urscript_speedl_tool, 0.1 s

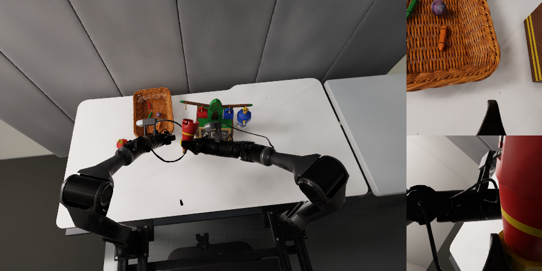R -66 732 358, -93 25 29, 37 76 54, 43. L -173 844 443, 25 76 60, 96 -29 -3, 44. Camera 982, -1 88 47, 100 1 0

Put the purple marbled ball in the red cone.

speedl(in_tool([-0.087, 0.094, 0.087, 0.33, -0.29, -1.32]), a=5) # right
rq_move(179) # right
speedl(in_tool([0.210, -0.074, 0.093, 0.23, -0.21, -0.16]), a=5) # left
rq_move(142) # left
